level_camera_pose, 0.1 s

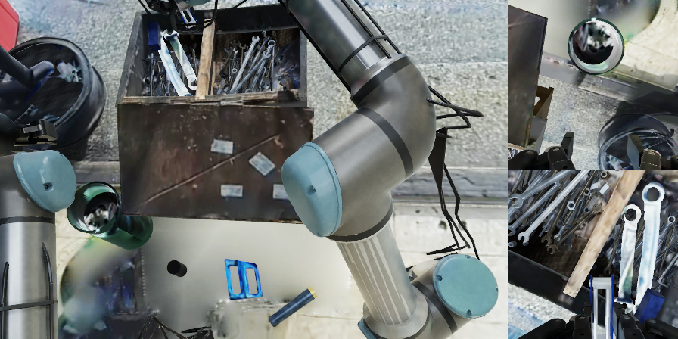R -242 700 654, -9 98 20, -90 0 -43, 25. L -498 656 332, -8 94 33, -98 0 -21, 61. Camera 1064, -12 93 36, 99 13 0
R439675414491598520410500457025 L376664333492594533402500479061

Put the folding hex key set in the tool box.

R435676413490598520410500456000 L376664333492594533402500479062
